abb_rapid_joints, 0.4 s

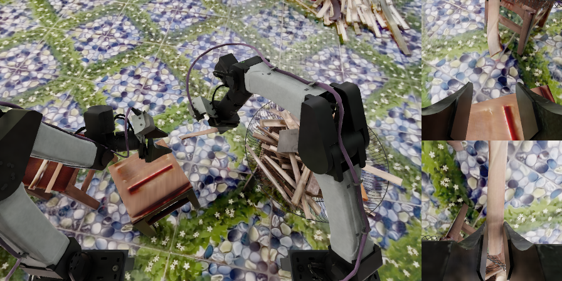R joints 29 138 113 -59 -28 -79, 398 -36 376, -15 46 -88, 95 32 0, 18. L joints -6 111 35 40 60 32, 342 135 383, 31 -90 -29, -95 -32 -1, 55. Camera 23 4 986, 47 -1 -88, 0 -100 2
T_ROB_R: MoveAbsJ [28.5,137.7,112.9,-59.4,-28.4,-78.6], vmax, fine, tool0;
T_ROB_R: g_MoveTo 18.5;
T_ROB_L: MoveAbsJ [-6.1,111.2,35.3,39.8,60.0,32.4], vmax, fine, tool0;
T_ROB_L: g_MoveTo 54.9;

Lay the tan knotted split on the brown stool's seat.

T_ROB_R: MoveAbsJ [28.5,137.5,112.8,-59.8,-28.2,-78.5], vmax, fine, tool0;
T_ROB_R: g_MoveTo 0.0;
